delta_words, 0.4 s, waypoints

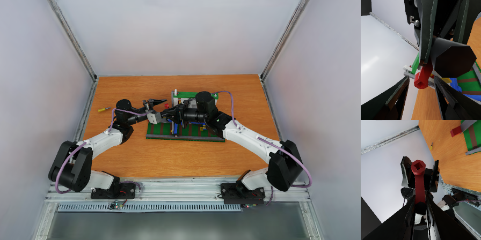R -56 660 435, -93 27 24, 14 89 -44, 16. L -67 686 491, 91 2 42, 24 79 -57, 48. Camera 944, 0 85 52, 100 0 0

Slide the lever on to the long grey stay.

R down 4 away 1 tipnear 1 cw 1 close 16 L down 4 near 2 tipnear 1 open 1
